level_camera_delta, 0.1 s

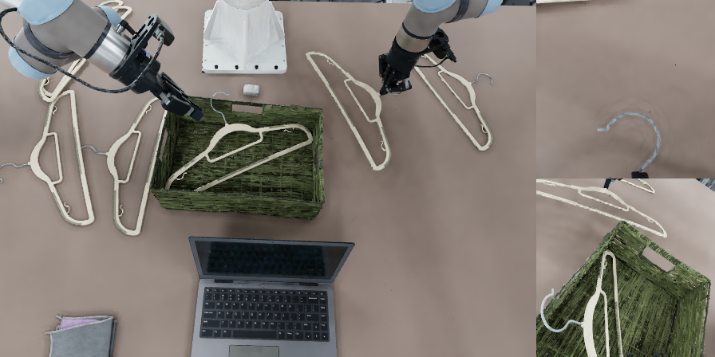R -120 604 430, 67 74 -12, 33 -43 -84, 18. L 368 756 631, 1 100 -1, 36 -1 -93, 3. Camera 824, 5 91 42, 100 -5 0

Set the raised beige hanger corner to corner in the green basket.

R509447498532527499507 L480408487486529488497
